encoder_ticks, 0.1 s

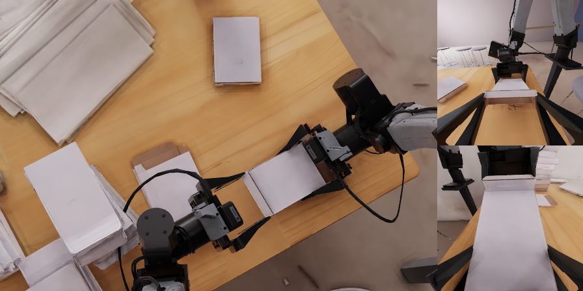R joints 8 120 47 8 -71 -64, 309 -103 22, 0 95 -30, 100 0 1, 86. L joints -25 119 45 56 64 20, 309 -4 90, -1 -99 -13, -100 2 -7, 81. Camera 206 120 1264, 17 -11 -98, -52 -86 0
2144,3412,2583,2141,1245,1321,86,1759,3407,2561,2687,2777,2280,81

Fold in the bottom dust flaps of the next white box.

2147,3410,2577,2134,1252,1323,84,1766,3453,2544,2784,2791,2192,78
